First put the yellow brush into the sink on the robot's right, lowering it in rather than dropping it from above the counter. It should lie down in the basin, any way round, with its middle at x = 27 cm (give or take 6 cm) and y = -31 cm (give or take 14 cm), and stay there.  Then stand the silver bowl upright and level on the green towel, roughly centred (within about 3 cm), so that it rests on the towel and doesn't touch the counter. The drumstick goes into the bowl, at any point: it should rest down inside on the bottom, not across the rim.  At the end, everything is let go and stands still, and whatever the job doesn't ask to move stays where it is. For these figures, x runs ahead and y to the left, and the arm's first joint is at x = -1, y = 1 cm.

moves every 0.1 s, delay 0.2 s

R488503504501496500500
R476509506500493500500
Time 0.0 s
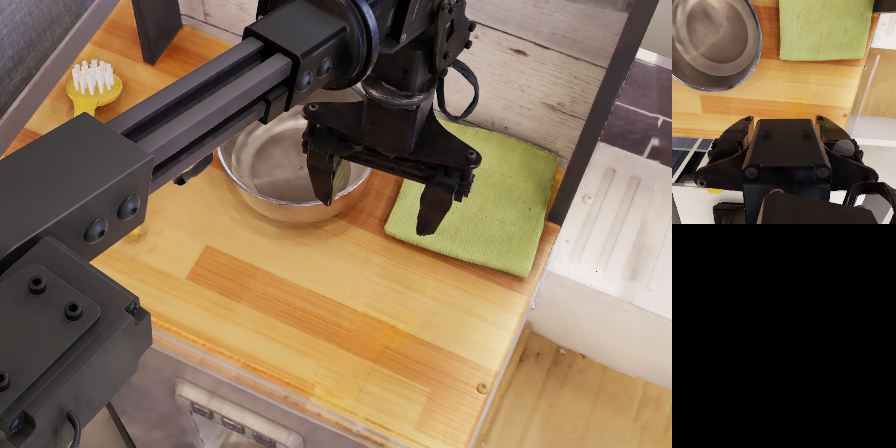C561 R509626325496599489406500535052

R467511510501490500500
R465509512502489500500
R468509510501491501500
R468509509501491501500
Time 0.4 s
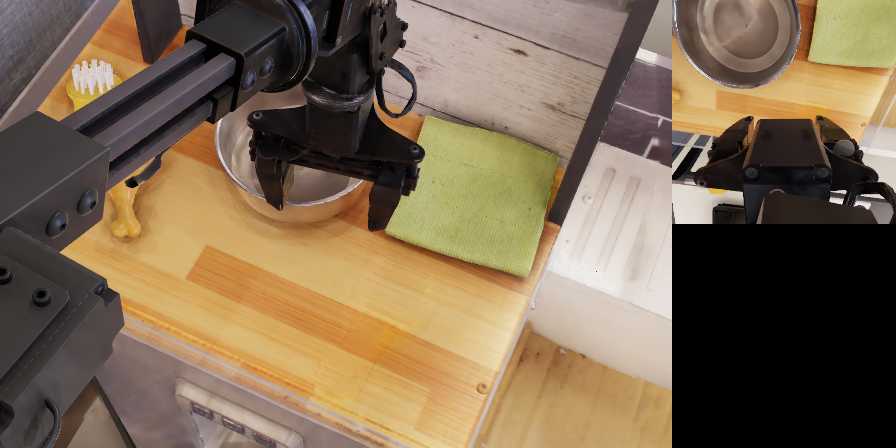C561 R500629327497599490403500524052

R466510510501490500500
R471508508501492500500
R471509508501491500500
R468510509501491500500
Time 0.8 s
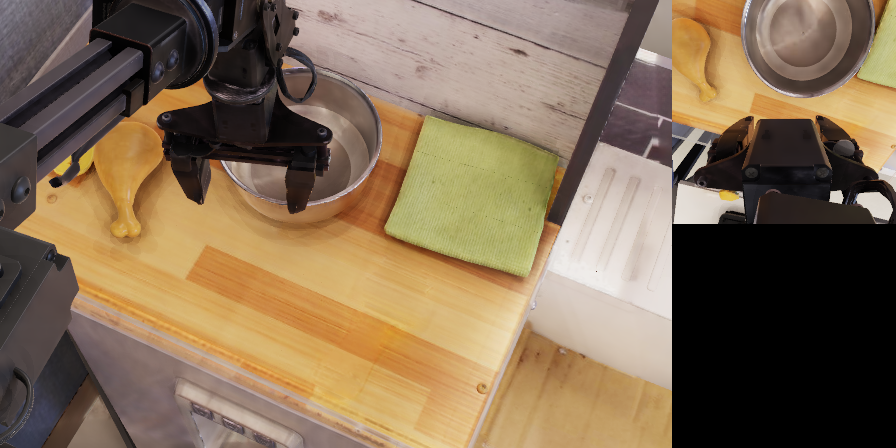C561 R487632331499600493400499510052

R476508506500494501500
R478509506500494501500
R477511507500493500500
R480510504499495500500
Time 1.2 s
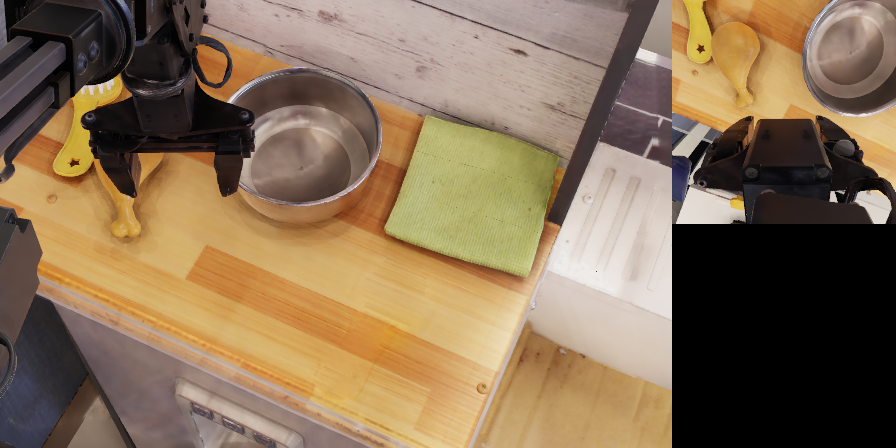C561 R477634334500600497400499498052

R483510502499496500500
R487512502499496500500
R488513501499496500500
R490511500498497500500
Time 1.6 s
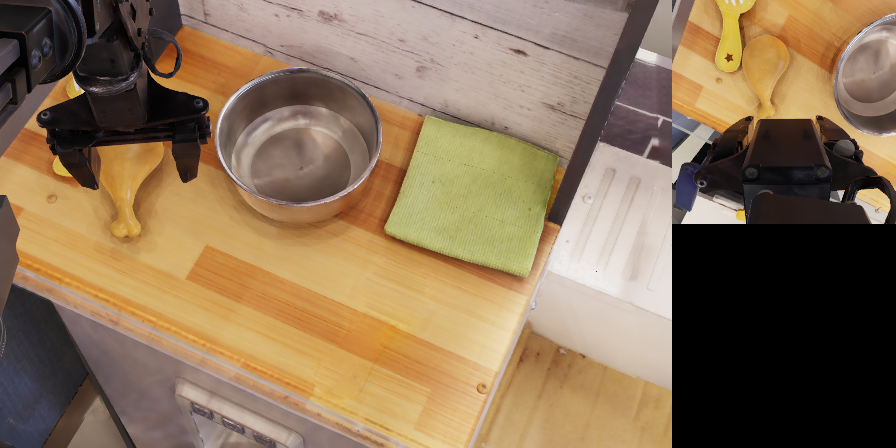C561 R470635337500600501400500490052

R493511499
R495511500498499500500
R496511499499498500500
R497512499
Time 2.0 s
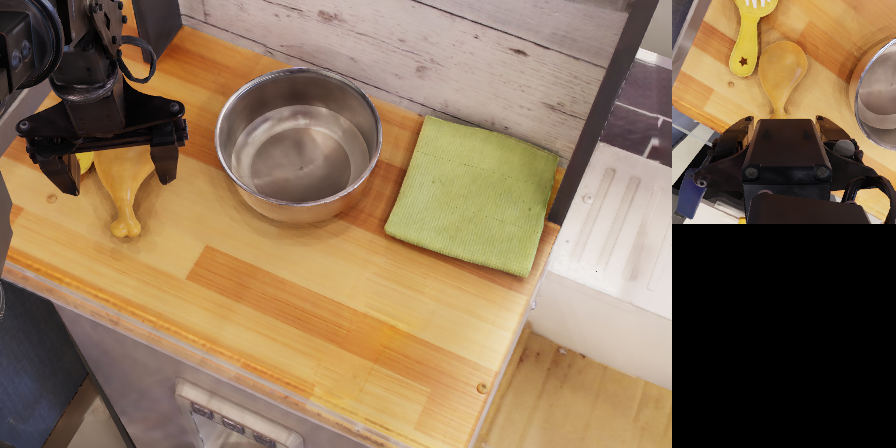C561 R466638337500600502401500486052

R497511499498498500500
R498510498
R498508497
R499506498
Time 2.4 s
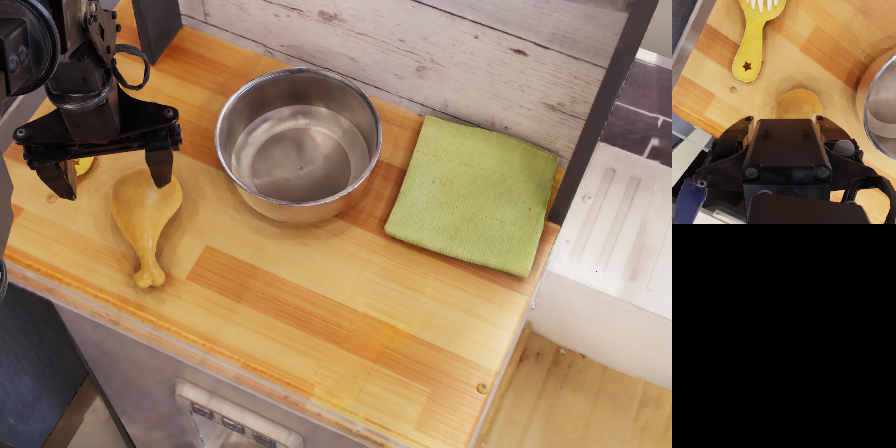C561 R465640338500600503401500484052

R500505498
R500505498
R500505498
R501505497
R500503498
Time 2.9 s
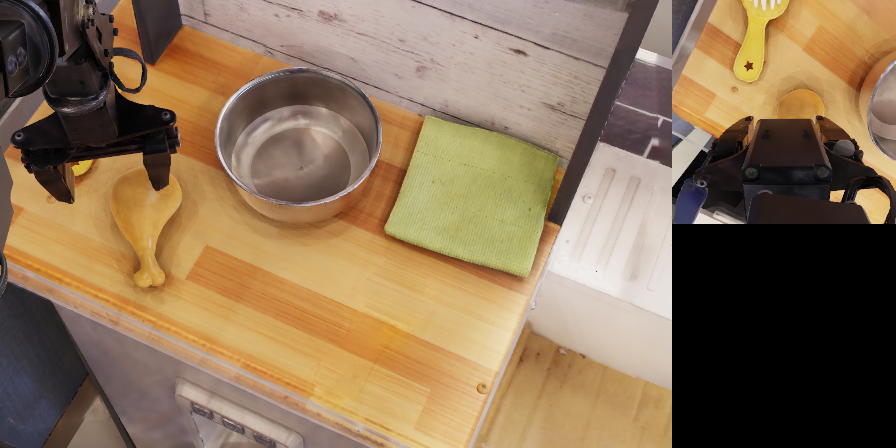C561 R465641338500600503401500484052

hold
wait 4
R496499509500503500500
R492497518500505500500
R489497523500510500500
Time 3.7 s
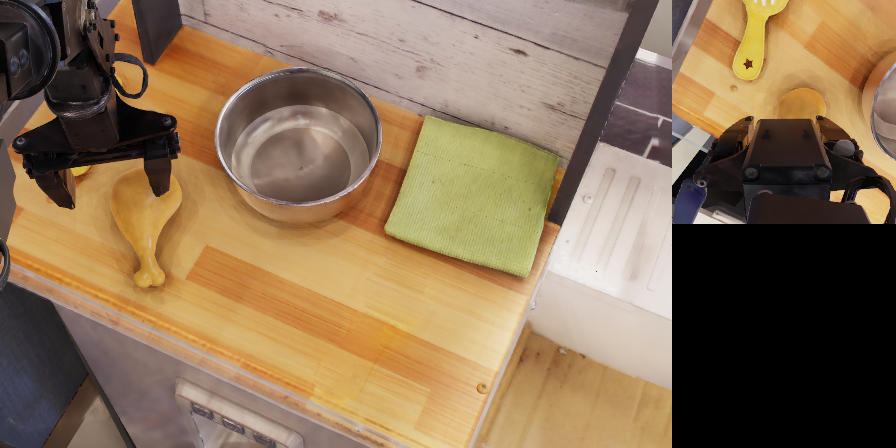C561 R464642337500600501401500484052

R487497523500515500500
R487500523500516500500
R487501522499515500500
R487504521499511500500
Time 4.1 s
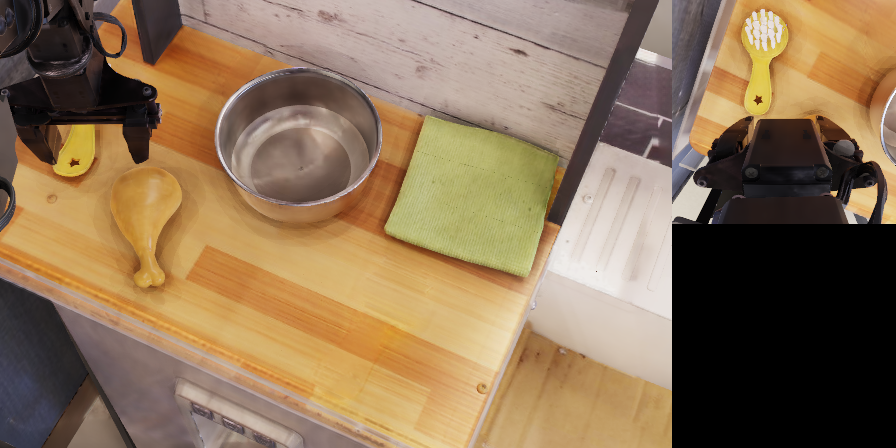C561 R460642346500600503400500502052

R488507519500508500500
R492506511499505500500
R496508505
R499510503
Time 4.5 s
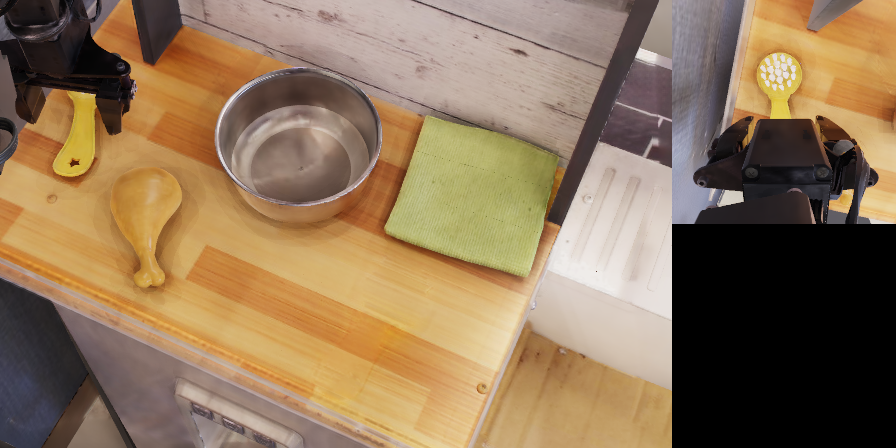C561 R455644354500600503401500517052

R499510503
R499507502
R499506503
R499506502
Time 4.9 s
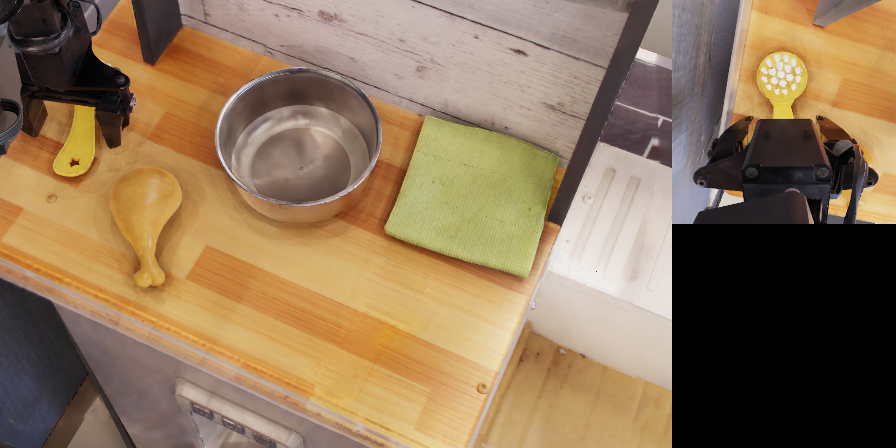C561 R455648353500600499402501517052

R499506502
R500506502
R499507502
R499503502
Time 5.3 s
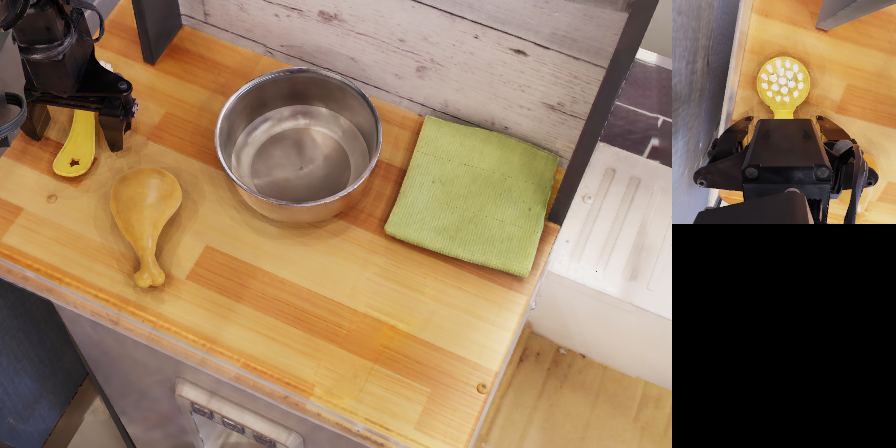C561 R455650354500600500402500517052

R500500502
R499499502
R499499502
R499498503
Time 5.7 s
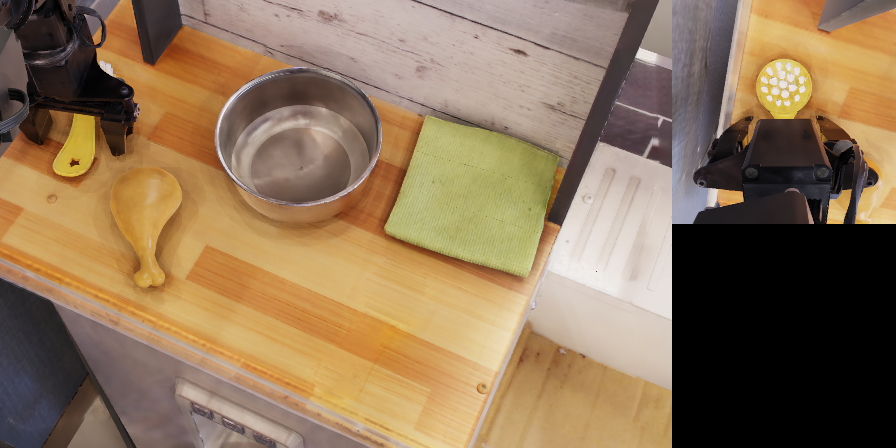C561 R455652354500600500402500518052

R500499502
hold
R500500501501501500460
R499499501501500500460
R500499500500500500463
R500499500500500500478
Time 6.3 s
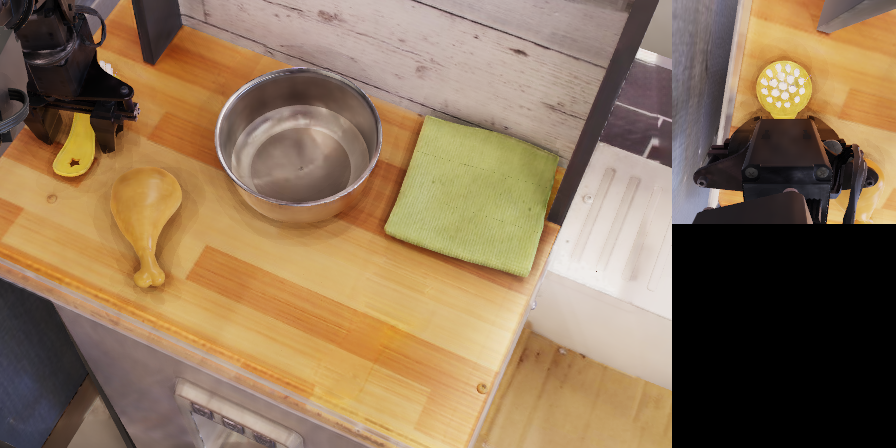C561 R455652355500600501402500518030

R500500500500500500478
R500500500500500500478
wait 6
R500487500500502500490
R501474501500504500490
R512467494499505500490
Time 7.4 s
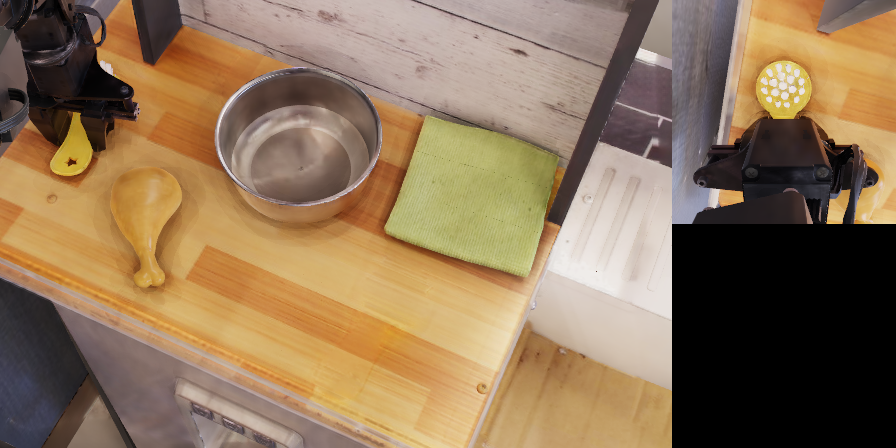C561 R455652355500600501402500519023

R523460490501507500490
R530472485502507500490
R536487482501507500490
R536496479499507500490
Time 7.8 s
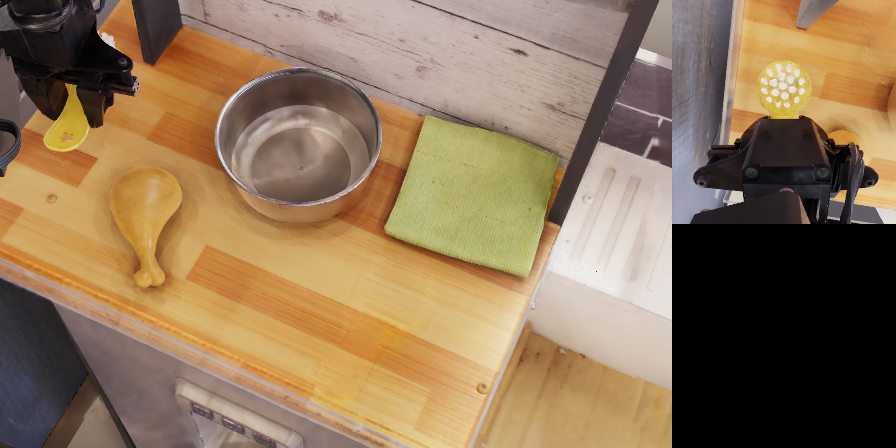C561 R458640353500600501403500525023

R523498486499504500490
R523497487500504500490
R528499482500504500490
R533499479500505500490
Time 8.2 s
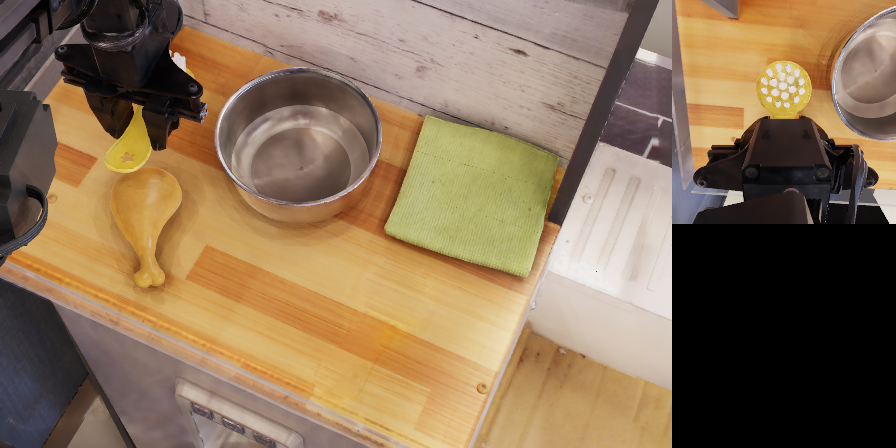C561 R470638346500600499406500534023

R524498488501504500490
R523498488501504500490
R528499483501504500490
R533499480501506500490
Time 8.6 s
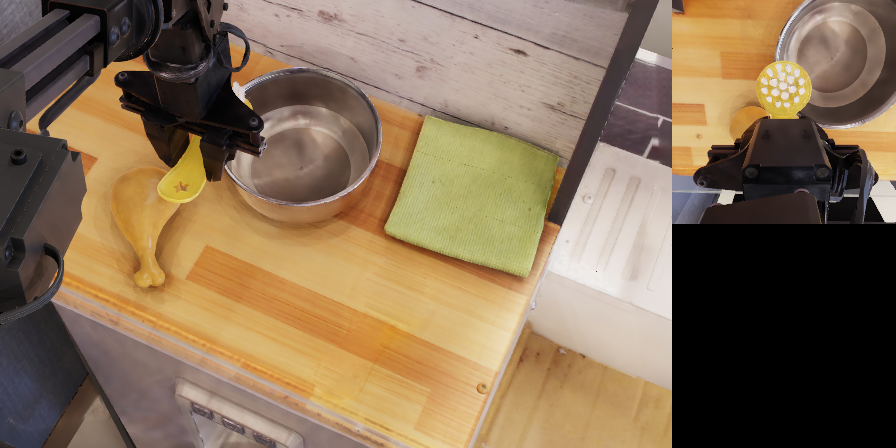C561 R479638340500600498408500539023

R524499487501505500490
R522500487501504500490
R528499483501504500490
R533499479500506500490
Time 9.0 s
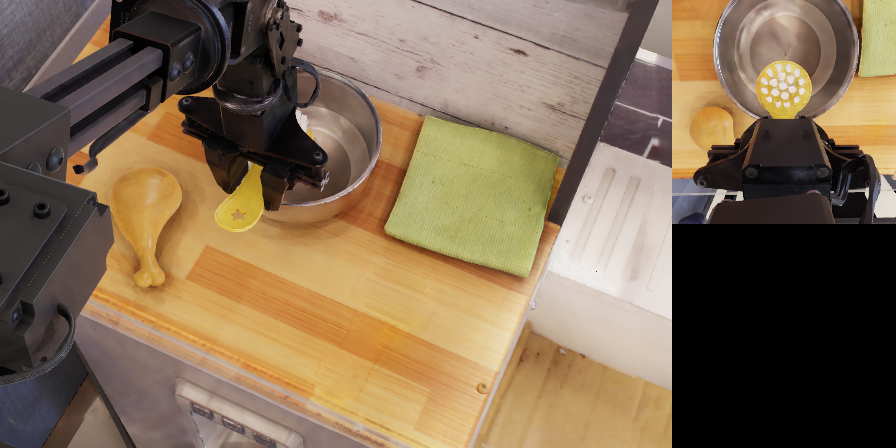C561 R489638335500600499410500544023

R523499486500505500490
R522500485500504500490
R528500481500504500490
R533500478500507500490
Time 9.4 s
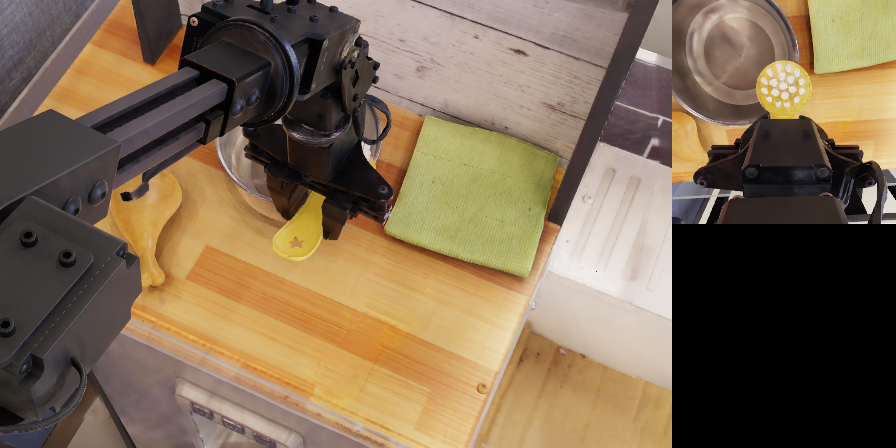C561 R499638330499600499413500549023

R522499485501505500490
R522499485501504500490
R527500482500504500490
R533500479500506500490
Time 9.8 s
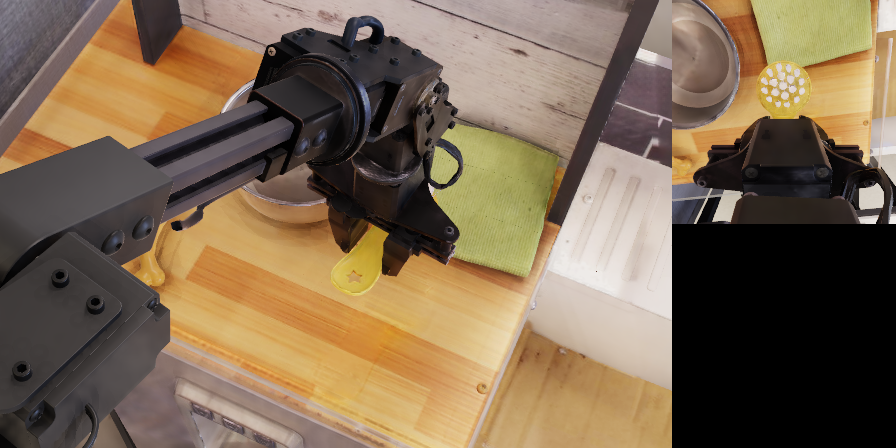C561 R509638323499600499416500554023

R522500486500505500490
R522499486500505500490
R528501482500505500490
R534500478500506500490
